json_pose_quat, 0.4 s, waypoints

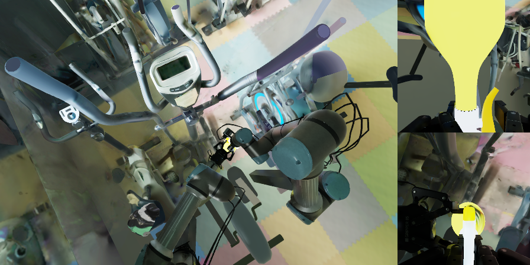R 382 -196 844, 1 0 -100, 32 -95 0, 16. L 391 -195 800, 31 -95 0, 95 31 1, 57. Camera 357 71 2074, 16 -10 -98, -52 -85 0
{"right": {"position": [0.382, -0.196, 0.844], "rotation": [0.000, -0.987, -0.163, -0.003], "gripper": 0.016}, "left": {"position": [0.391, -0.195, 0.800], "rotation": [0.573, 0.418, 0.573, -0.411], "gripper": 0.057}}

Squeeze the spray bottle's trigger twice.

{"right": {"position": [0.384, -0.204, 0.843], "rotation": [0.001, -0.987, -0.163, -0.002], "gripper": 0.000}, "left": {"position": [0.392, -0.181, 0.801], "rotation": [0.574, 0.418, 0.572, -0.412], "gripper": 0.088}}
